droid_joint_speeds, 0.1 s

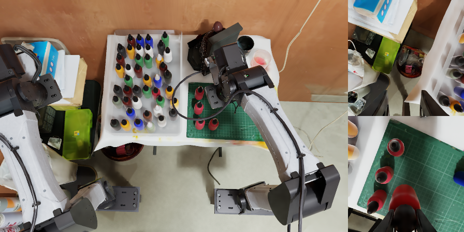R joints 20 87 77 -63 0 -3, 310 -118 170, 27 11 -96, 39 -92 1, 21. L joints 26 74 88 -74 0 1, 264 353 278, 44 20 -88, 42 -91 0, 31. Camera 4 7 897, 31 1 -95, 3 -100 0

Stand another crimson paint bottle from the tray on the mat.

[-0.03, 0.01, -0.51, 0.49, 0.05, 0.15, 1.00, 0.00, 0.00, 0.00, 0.00, 0.00, 0.00, 0.69]
